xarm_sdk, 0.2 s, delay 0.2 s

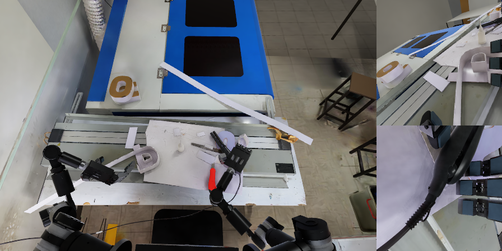R 488 -254 19, -1 -1 -100, -35 94 -1, 38, tips -110 -61 134, -116 -120 132, -81 -125 131, -58 -145 124. L 416 435 122, 93 -1 -38, -1 -100 1, 114, tips -112 41 144, -161 175 130, -136 196 130, -109 215 122. Camera 34 2 1273, 47 1 -88, 3 -100 1
right.set_servo_cartesian([487.7, -253.6, 19.5, -179.7, -0.6, -159.7])
right.set_gripper_position(287)
right.move_thumb(-109.7, -61.1, 133.9)
right.move_index(-115.7, -119.8, 132.2)
right.move_middle(-80.5, -125.1, 130.8)
right.move_ring(-58.2, -144.8, 123.8)
left.set_servo_cartesian([415.8, 435.2, 122.3, 178.2, -67.8, 1.1])
left.set_gripper_position(850)
left.move_thumb(-111.5, 41.4, 144.0)
left.move_index(-161.4, 174.8, 129.6)
left.move_middle(-135.5, 196.2, 129.7)
left.move_ring(-109.0, 215.2, 121.8)

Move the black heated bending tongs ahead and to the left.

right.set_servo_cartesian([488.7, -255.0, 44.3, -179.8, -0.1, -159.8])
right.set_gripper_position(277)
right.move_index(-115.6, -119.8, 132.4)
right.move_middle(-81.0, -125.8, 131.0)
right.move_ring(-58.4, -145.0, 123.8)
left.set_servo_cartesian([415.8, 435.1, 122.4, 178.1, -67.8, 1.3])
left.move_index(-160.7, 174.0, 130.0)
left.move_middle(-135.4, 196.1, 129.7)
left.move_ring(-108.8, 214.9, 121.9)
